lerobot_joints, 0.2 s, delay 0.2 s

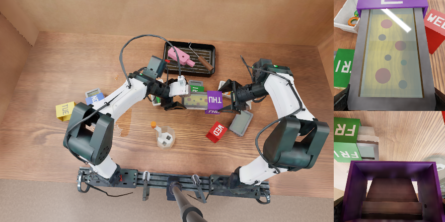R joints -4 102 79 -74 -41 81, 313 -172 159, -2 66 -75, -100 -2 0, 81. L joints -24 100 69 -32 45 55, 311 -20 152, 0 -78 -62, -100 0 0, 70. Camera -19 39 858, 37 1 -93, 6 -100 1
{"right_j1.pos": -4.4, "right_j2.pos": 101.7, "right_j3.pos": 79.2, "right_j4.pos": -73.9, "right_j5.pos": -41.3, "right_j6.pos": 80.6, "right_grip.pos": 86, "left_j1.pos": -24.4, "left_j2.pos": 100.3, "left_j3.pos": 69.3, "left_j4.pos": -31.8, "left_j5.pos": 44.9, "left_j6.pos": 54.5, "left_grip.pos": 74}

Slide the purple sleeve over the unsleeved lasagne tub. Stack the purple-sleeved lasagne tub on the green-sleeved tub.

{"right_j1.pos": -1.3, "right_j2.pos": 101.3, "right_j3.pos": 77.8, "right_j4.pos": -71.0, "right_j5.pos": -43.6, "right_j6.pos": 83.9, "right_grip.pos": 42, "left_j1.pos": -23.9, "left_j2.pos": 101.1, "left_j3.pos": 69.3, "left_j4.pos": -31.6, "left_j5.pos": 45.8, "left_j6.pos": 56.4, "left_grip.pos": 31}
